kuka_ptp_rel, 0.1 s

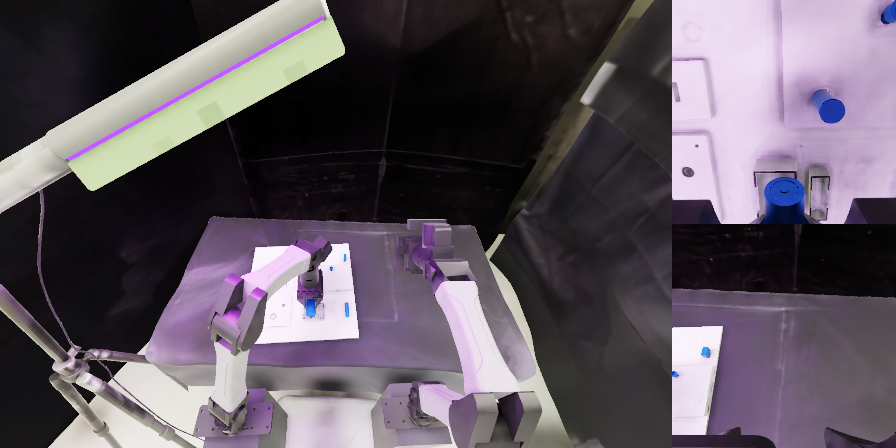R joints -1 71 71 -41 0 1, 335 -255 225, 75 -1 -66, -2 -100 -1, 74. L joints -32 116 91 -64 -2 -32, 291 53 56, 4 2 -100, 2 -100 -2, 30. Camera -102 -9 882, 67 -3 -74, -3 -100 1

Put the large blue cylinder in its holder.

L: PTP_REL {A1 0.01, A2 0.04, A3 -0.06, A4 -0.02, A5 0.01, A6 0.04}
L: GRIP(23.7)
